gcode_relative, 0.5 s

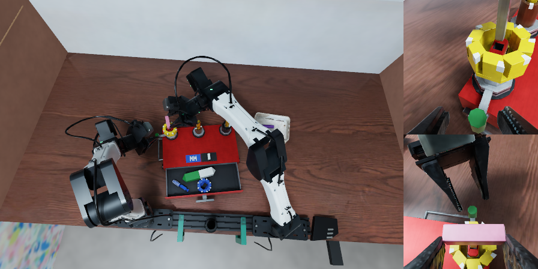R 342 178 180, -25 76 -60, 95 30 -1, 45. L 314 255 106, 58 -65 -49, -76 -65 -4, 34. Camera -15 52 931, 38 1 -92, 7 -100 1

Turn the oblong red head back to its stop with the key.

T1 G91 G1 X0.2 Y-0.4 Z-0.3 A-0.3 B0.2 C0.0 S0.0
T2 G91 G1 X6.6 Y-7.2 Z-8.3 A-0.6 B-0.5 C-0.1 S33.9
